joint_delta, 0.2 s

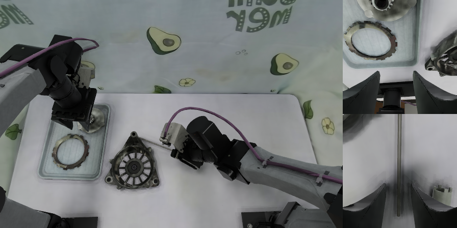R joints 46 90 36 3 -14 -17, 211 -46 18, 25 60 -76, 92 -38 0, 33. L joints -12 101 84 -74 0 -4, 277 247 127, -1 0 -100, -14 -99 0, 44. Camera 52 -5 728, 38 -1 -92, -3 -100 0

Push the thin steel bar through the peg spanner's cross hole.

R499514500498505500499 L500500500500500500501
